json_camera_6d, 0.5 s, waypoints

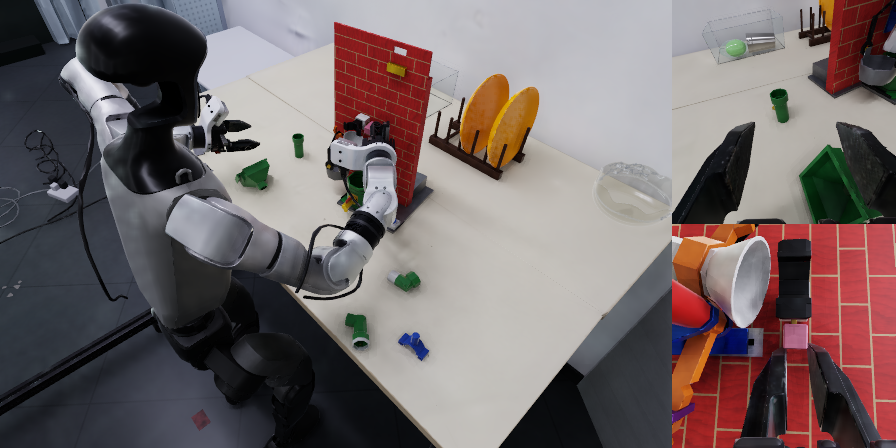R 82 -190 880, 4 -70 72, 1 -72 -70, 13. L -192 -203 984, 85 -15 50, 44 73 -52, 60. Camera 683, 0 -70 -72
{"right": {"position": [0.082, -0.190, 0.880], "rotation": [-0.999, -0.033, 0.023, 0.008, -0.716, -0.698], "gripper": 0.013}, "left": {"position": [-0.192, -0.203, 0.984], "rotation": [0.291, -0.666, -0.687, 0.437, 0.731, -0.524], "gripper": 0.060}}

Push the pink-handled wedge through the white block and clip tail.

{"right": {"position": [0.073, -0.195, 0.885], "rotation": [-0.999, -0.031, 0.023, 0.006, -0.717, -0.697], "gripper": 0.000}, "left": {"position": [-0.192, -0.203, 0.984], "rotation": [0.290, -0.665, -0.688, 0.437, 0.731, -0.523], "gripper": 0.060}}
